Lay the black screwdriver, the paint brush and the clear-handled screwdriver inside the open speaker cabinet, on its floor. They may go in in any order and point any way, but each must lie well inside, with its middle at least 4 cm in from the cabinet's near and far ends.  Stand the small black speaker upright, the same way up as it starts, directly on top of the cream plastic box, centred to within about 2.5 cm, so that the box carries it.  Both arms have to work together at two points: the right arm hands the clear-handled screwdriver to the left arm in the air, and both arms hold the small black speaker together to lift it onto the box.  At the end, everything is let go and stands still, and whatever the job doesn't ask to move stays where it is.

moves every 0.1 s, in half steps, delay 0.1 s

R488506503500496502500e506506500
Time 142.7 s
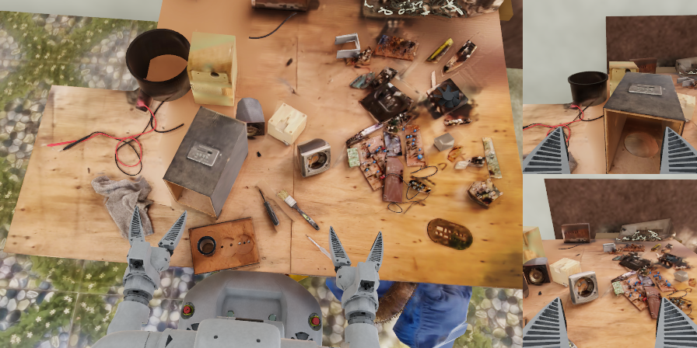C568 R572791324509537593600500490119e539740166 L442787336507534594600501492119e426737172

R459522513500488506500e524520502
R418540526501476510500e549540508
R380558535501464512500e575560517
R358574534501454512500e596574529
R356586531499446510500e616582546
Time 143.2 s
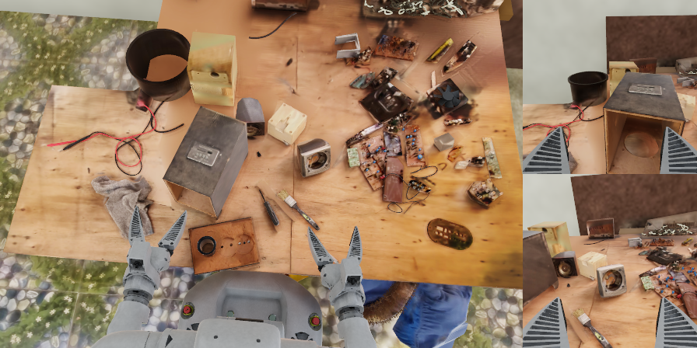C568 R551803329485537592599508513119e551749170 L442787336507534594600501492119e426737172

R369594524498444506500e627582565
R399602519496444498500e634576584
R439606518493448492500e638562600
R486602527493454486500e635546613
R529594536493460480500e627528619
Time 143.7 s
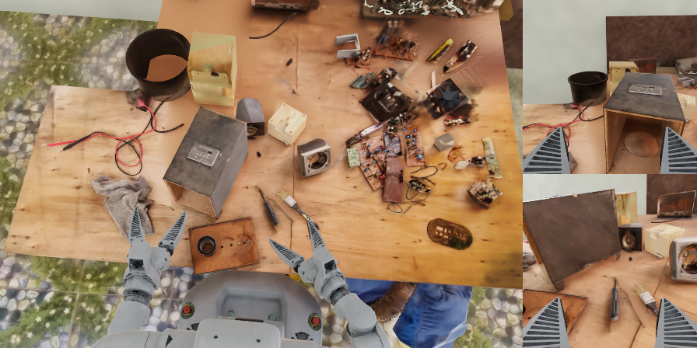C568 R529829333447543573584511554119e580764188 L442787336507534594600501492119e426737172

R566576547492468476500e613510616
R588554556494476476500e596494605
R594536555496484478500e577486589
R582518548499490482500e555482566
R552506532499494490500e533486540
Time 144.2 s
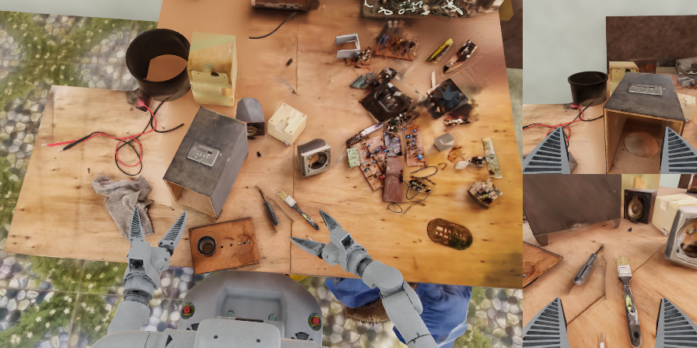C568 R548843344444556560573501568119e602765210 L442787336507534594600501492119e426737172

R521500515e515494517
R502498504
hold
hold
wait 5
R500500500500500500460
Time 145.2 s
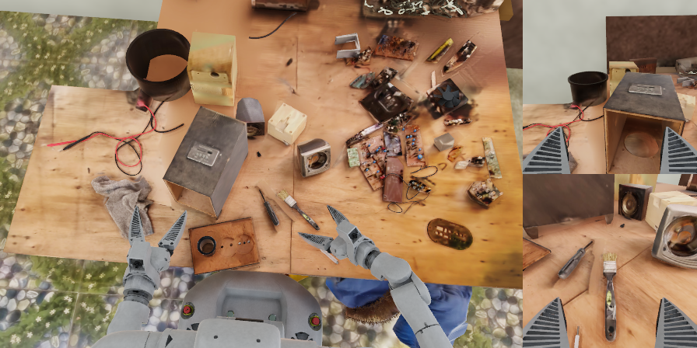C568 R551843346444557560573500569119e605764214 L442787336507534594600501492119e426737172

R500500500500500500460
R500500500500500500460
R500500500500500500460
R500500500500500500468
R500500500500500500490
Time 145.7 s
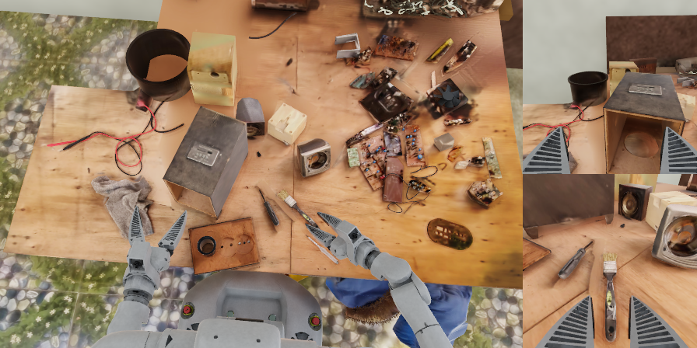C568 R551843346444557560573500569033e605764214 L442787336507534594600501492119e426737172

hold
hold
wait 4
R498510500
R498518502
R500520504
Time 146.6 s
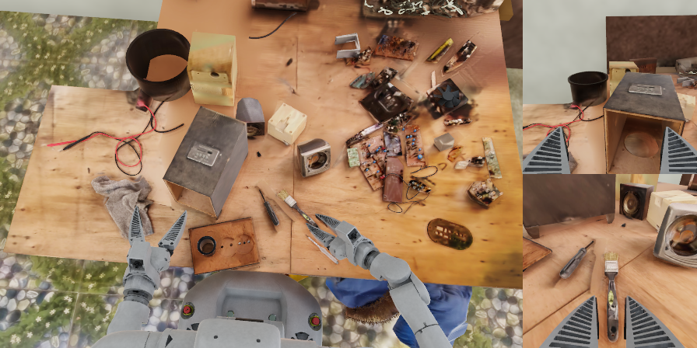C568 R550845345443557559572500569034e605764214 L442787336507534594600501492119e426737172

R502514506
R502512504502498500500
R502508502
R502508504
R500510504
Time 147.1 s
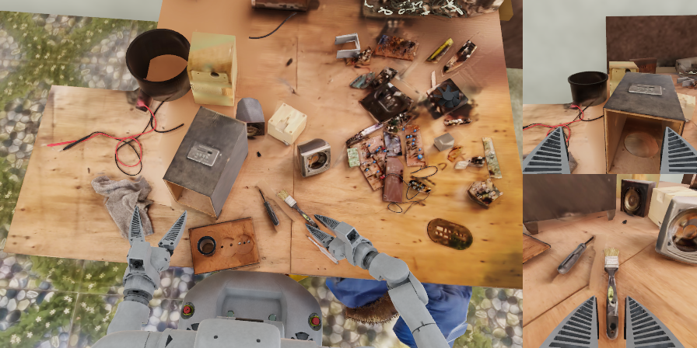C568 R550847346443557559572500570034e603766216 L442787336507534594600501492119e426737172

R500512504
R500510504
R502506502
hold
hold
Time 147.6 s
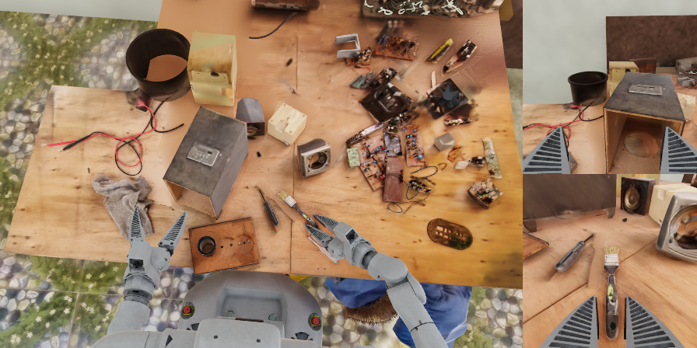C568 R549849346443557559572500570034e603767216 L442787336507534594600501492119e426737172

hold
hold
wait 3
R500500500500500498465
R500500500500500500465
R500500500500500500483
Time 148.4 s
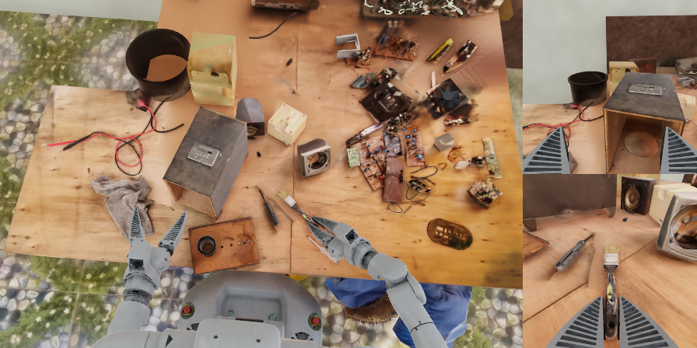C568 R549849346443557559572499570016e603766216 L442787336507534594600501492119e426737172

R502500500500500500484
R500500500500500500484
R500500500500500500484
R500470496 L498502498500504500500
R499442490 L494504498498510500500
R499460488 L496504498498508500500
R472486472496490500490 L500504500500506500500
R449486466496482500490 L500502500500508500500
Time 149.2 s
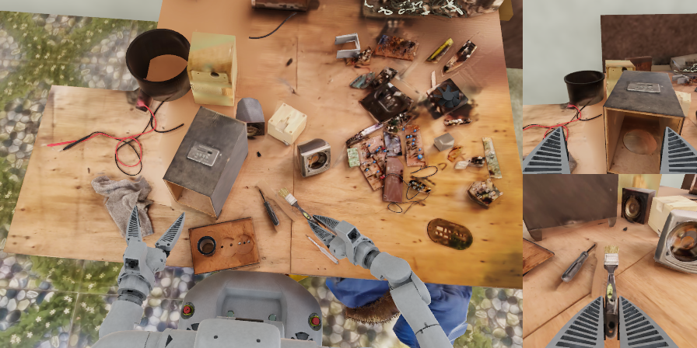C568 R548841344442557558570499571016e606763214 L441788336512535593599502487119e424737172

R437480462496480502490 L496502500498508500500
R437482460496480502490 L498504498498508500500
R435480463498478502490 L498504498500508500500
R435480463498478502490 L498504500500508500500
R462486479498486500490 L498500502e478496506
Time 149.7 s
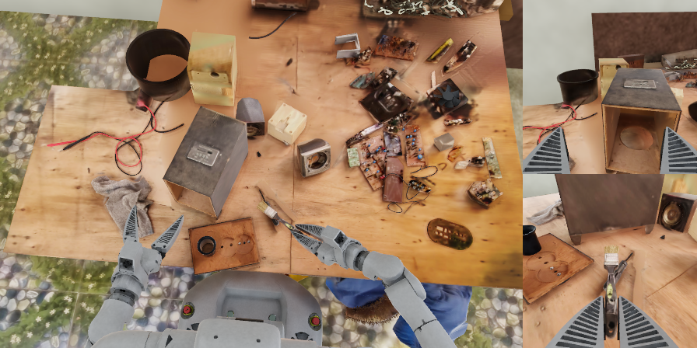C568 R532837335431557545556503583016e608761216 L440789335518536592598502480119e422736173

R460488479498488500490 L498500500498506500500e476496506
R446486472498484500490 L498504498498508500500
R433480467498482500490 L498506498498508500500
R463486483500488500490 L498504500
R459486485500492500490 L498504498500504500500
